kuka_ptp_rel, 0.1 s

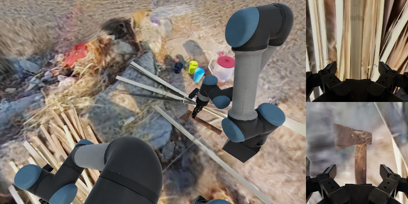R joints -213 -62 153 -176 -84 -33, 314 -267 94, -1 13 -99, -1 -99 -13, 85. L joints -164 -52 99 -135 -90 16, 561 554 167, -2 0 -100, 1 -100 0, 85. Camera 157 405 1042, 38 -47 -80, -78 -63 0

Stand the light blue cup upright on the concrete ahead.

R: PTP_REL {A1 0.00, A2 -1.80, A3 0.03, A4 1.78, A5 0.00, A6 0.00}
R: GRIP(84.9)
L: GRIP(84.5)
